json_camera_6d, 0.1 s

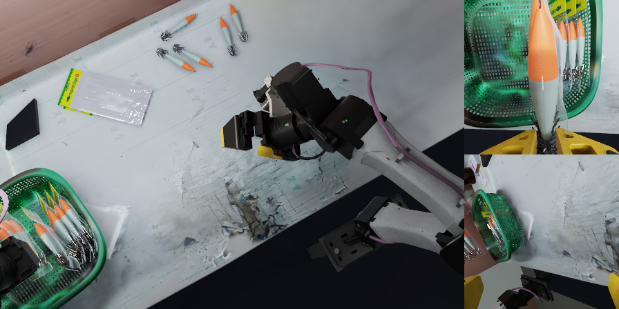R 25 -15 885, -71 25 66, 70 15 70, 94. L -357 182 800, -5 6 100, 80 -60 8, 13. Camera 1059, 0 -26 -97
{"right": {"position": [0.025, -0.015, 0.885], "rotation": [-0.074, -0.955, 0.286, 0.700, 0.154, 0.698], "gripper": 0.094}, "left": {"position": [-0.357, 0.182, 0.800], "rotation": [-0.603, -0.798, 0.023, 0.797, -0.600, 0.076], "gripper": 0.013}}

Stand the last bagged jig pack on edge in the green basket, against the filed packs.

{"right": {"position": [0.026, -0.025, 0.879], "rotation": [-0.040, -0.965, 0.259, 0.697, 0.159, 0.699], "gripper": 0.094}, "left": {"position": [-0.389, 0.195, 0.808], "rotation": [-0.621, -0.783, 0.021, 0.773, -0.608, 0.179], "gripper": 0.000}}
